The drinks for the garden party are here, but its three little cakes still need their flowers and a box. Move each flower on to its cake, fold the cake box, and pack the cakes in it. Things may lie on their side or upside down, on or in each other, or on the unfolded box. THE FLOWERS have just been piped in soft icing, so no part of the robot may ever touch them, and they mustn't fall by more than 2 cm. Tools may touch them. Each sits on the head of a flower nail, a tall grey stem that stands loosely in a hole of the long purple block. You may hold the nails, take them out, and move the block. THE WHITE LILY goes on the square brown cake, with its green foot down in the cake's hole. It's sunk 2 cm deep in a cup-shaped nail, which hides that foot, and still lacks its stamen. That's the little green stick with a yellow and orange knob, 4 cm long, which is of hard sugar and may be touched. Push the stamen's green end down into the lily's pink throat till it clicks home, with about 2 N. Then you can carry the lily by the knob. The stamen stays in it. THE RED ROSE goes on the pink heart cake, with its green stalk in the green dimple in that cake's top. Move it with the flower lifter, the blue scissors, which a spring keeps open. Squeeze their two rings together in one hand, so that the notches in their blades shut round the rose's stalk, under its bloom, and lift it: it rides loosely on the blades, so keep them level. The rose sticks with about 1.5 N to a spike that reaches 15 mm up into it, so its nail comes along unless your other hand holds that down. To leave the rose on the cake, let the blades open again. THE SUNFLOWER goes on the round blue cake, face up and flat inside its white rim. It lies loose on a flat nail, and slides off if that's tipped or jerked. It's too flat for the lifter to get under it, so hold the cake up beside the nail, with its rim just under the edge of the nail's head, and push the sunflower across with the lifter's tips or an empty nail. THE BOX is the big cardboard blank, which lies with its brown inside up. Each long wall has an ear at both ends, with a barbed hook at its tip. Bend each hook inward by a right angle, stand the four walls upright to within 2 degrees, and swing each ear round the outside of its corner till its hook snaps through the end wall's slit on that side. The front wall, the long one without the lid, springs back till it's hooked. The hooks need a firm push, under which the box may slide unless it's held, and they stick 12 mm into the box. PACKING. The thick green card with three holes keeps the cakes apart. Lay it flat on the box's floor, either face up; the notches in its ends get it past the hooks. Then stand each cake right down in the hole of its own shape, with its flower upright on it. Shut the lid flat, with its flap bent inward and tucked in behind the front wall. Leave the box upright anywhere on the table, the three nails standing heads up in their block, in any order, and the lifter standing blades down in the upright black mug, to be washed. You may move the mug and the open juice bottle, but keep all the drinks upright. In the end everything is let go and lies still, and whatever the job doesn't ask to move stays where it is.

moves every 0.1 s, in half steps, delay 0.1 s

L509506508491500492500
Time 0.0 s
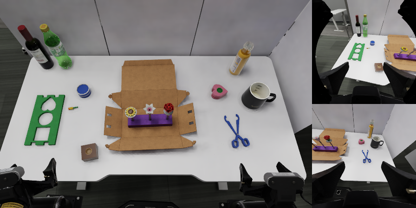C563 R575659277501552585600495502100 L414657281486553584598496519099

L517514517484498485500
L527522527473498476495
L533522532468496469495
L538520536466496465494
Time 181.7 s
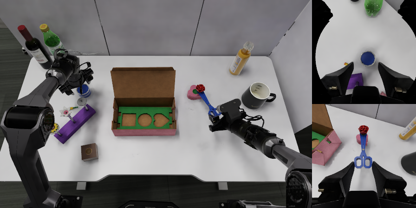C563 R560692334471571564591501541047 L421698370482597518572501569071

R497506503 L500488516505502504500
R497506503 L500486516506502502500
R499506502 L500488516506502502500
R497508500 L500488516506502502500
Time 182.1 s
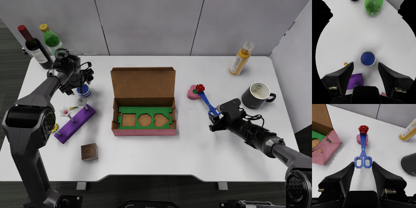C563 R560692334471571564591500542047 L421698371482597518572501569071

R497508500 L500488513506502502500
R497508500 L500488513505502504500
R497508500 L500488513505502504500
R497508500 L500488513506502502500
R497508500 L502488514506502502500
R497508500 L502488514506502502500
R497508500 L500488513505502504500
R499506502 L500488513506502502500
L500488513506502502500
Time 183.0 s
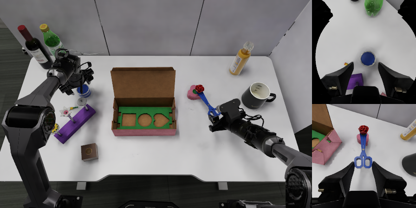C563 R560693334470571563591501542047 L421698371482597518572501569071

L502488514506502502500
L500488513
L500488513506502502500
L500488513506502502500
L500488513506502502500
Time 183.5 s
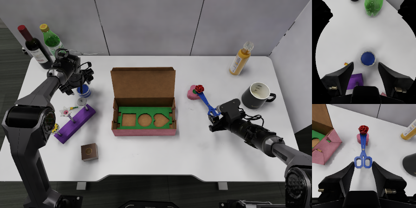C563 R560693334470571563591501542047 L421698371482597518572501569071

L500488513506502502500
L500488513
L500488513
L501490511
L502492510
L502494507
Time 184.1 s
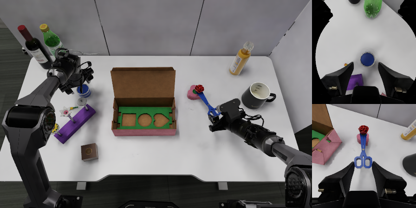C563 R560693334470571563591501542047 L420697371481596519573501568071

L501496506
L502496504
L500496503
R495506509 L501512506
R492512517 L498528509
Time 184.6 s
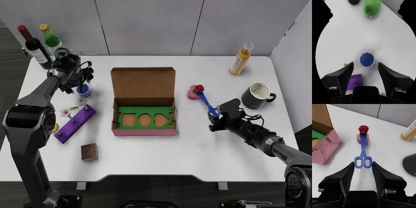C563 R560693334470571563590501543047 L421697372481596520573500568071

R488518524 L497546510
R486520527 L495562509
R487520520 L493566505
R490520512 L490564502
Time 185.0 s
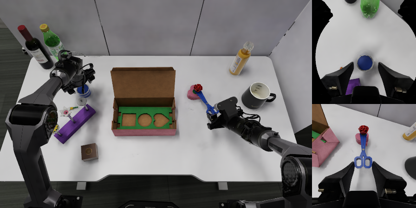C563 R559697338470572563591501542047 L421703374482596521574499568071

R492512507 L493544499
R493504502 L493528497
R494498501 L492514494
R493498499 L492512494
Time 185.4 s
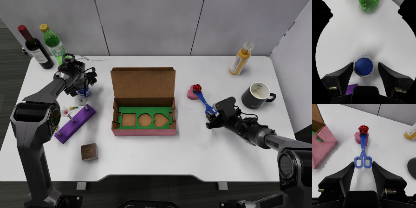C563 R559699339470572563591501542047 L421708375482596522574499567071

R493498499 L493512492497498500494
R493498499 L493512492497498500494
R493498499 L493512492497498500489
R493498499 L493512492497498500489
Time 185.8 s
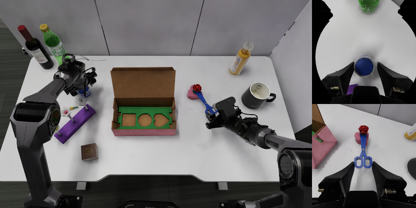C563 R559699339470572563591500542047 L421708375482596522574499567062

R493498499 L493512492497498500489
R493498499 L494510495497498500489
R496498499 L494510495497498500494
L494510495497498500494
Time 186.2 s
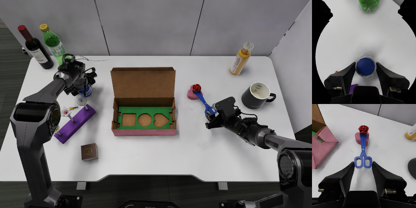C563 R559699339470572563591501542047 L421708375481596521574499567058

L494496495497498500494
L493486492497498500505
L495480493
L495480496
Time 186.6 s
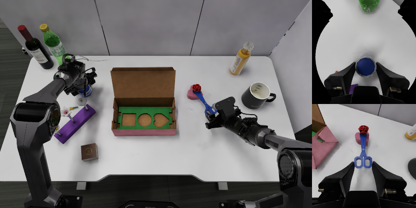C563 R558699339470572563591501542047 L421708375481596521574500567058

L494474498
L496468499
L496464502
L498458506
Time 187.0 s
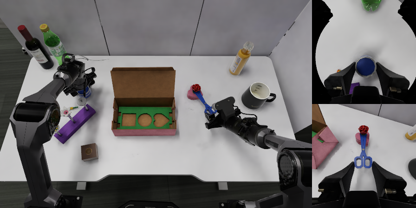C563 R558699339470572563590501543047 L420707373481596518573502568058

L498458506
L498462506
L499468504
L501474506
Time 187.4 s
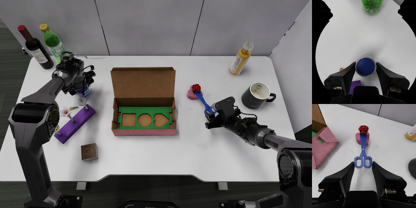C563 R558699339470572563591501542047 L420704373480596518573502568058

L501476506
L501476506
L501476506
L501476506
L501480506
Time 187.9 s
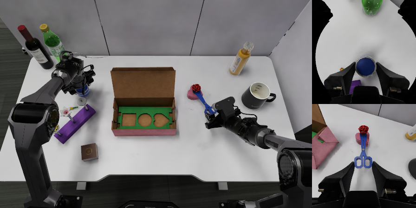C563 R558699339470572563591501542047 L420703374480596519573502568058

L499484504
L497486503
L499486504
L499486504
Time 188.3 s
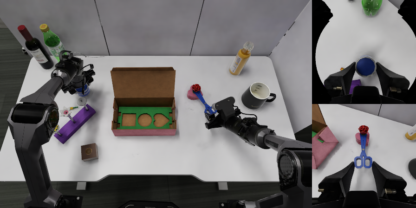C563 R558699339470572563591501542047 L420703374480596519573501568058

L500486503
L500488503
L500488503
L500488503
L500486503
L500488503
L499488502
L499490502
L499490502
L499492502
L499492502
L499492502
L500492503
L500494503
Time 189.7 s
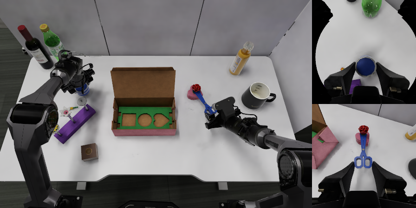C563 R558699339470572563591501542047 L420702374481596520573501568058

hold
hold
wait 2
R499506502
R499512502
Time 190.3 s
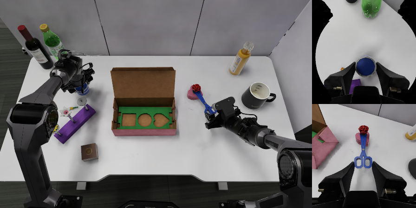C563 R558699339470572563591501542047 L420701374481596520573501568058

R499518502
R497524500
R498520499
R498514499
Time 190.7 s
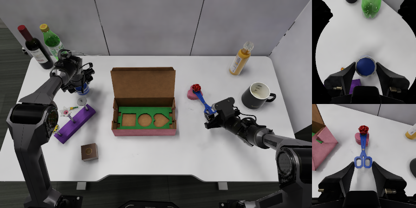C563 R558700339470571564591502541047 L420701374481596520573501568058

R500510497
R500510497
R500510497
R500510497
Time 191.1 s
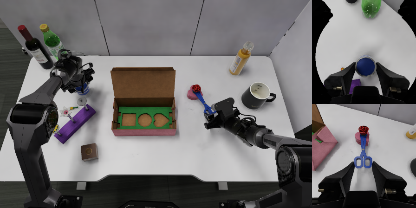C563 R558700339470571564591502541047 L420701374481596520573501568058

R501510498
R501508498
R501506498
R500506500
R500506500
R500506500
R500506500
R500506500
R500506500
R500506500
R500506500
R500506500
R500504500
R500504500
R500504500
R500504500
R500504500
R500504500
R500504500
hold
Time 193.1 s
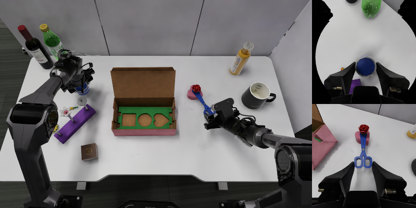C563 R558701339470571563591502542047 L420701374481596520573501568058

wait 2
R500502500500500497514
R500502500500500497509
hold
R504500501
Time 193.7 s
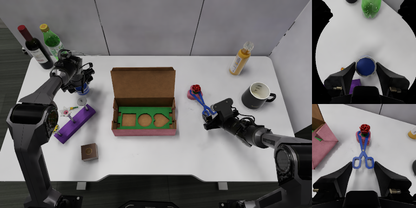C563 R557701339469571563590501543058 L420701374481596520573501568058

R506500499
R506500499
R504500501
R504500501
R506500499
R506500499
R504500501
R504500501
R504500501
R504500501
R510500490
R514500483
R517502473
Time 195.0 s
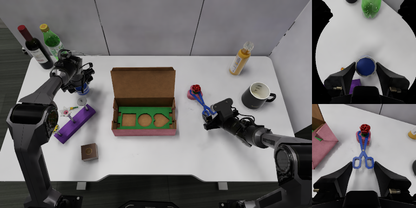C563 R557702338469572563590501543058 L420701374481596520573501568058

R518498471
R513496480
R512494482
R512492482
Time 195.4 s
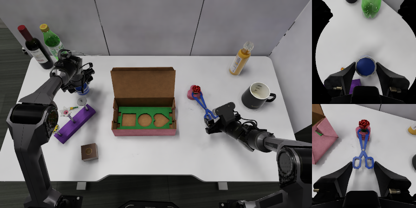C563 R559703334470572562591501542058 L420701374481596520573501568058

R512492482
R511492483
R511492483
R511492483
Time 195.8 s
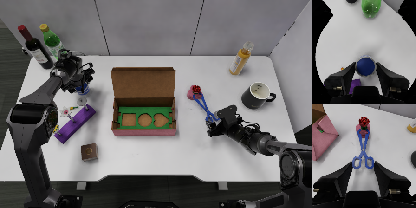C563 R561703331470573562591502542058 L420701374481596520573501568058

R508492486
R506492492
R505492497
R504492498
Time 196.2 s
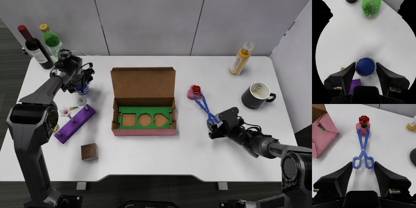C563 R561703330470573562591502542058 L420701374481596520573501568058

R504492498
R504492498
R504492498
R503492497
R501492498
